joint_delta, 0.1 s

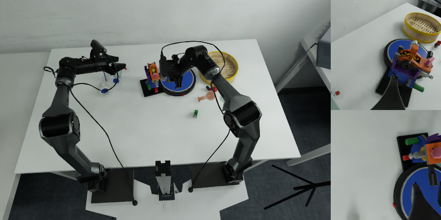R joints 26 106 -105 16 69 -71, 377 -41 233, 24 40 -88, 96 4 28, 23. L joints 8 102 -86 -66 64 81, 452 176 266, 47 -75 -46, -80 -58 13, 54. Camera -144 -4 924, 46 -1 -89, -6 -100 -1

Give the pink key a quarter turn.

R462536487611467511499 L500500500500500500501
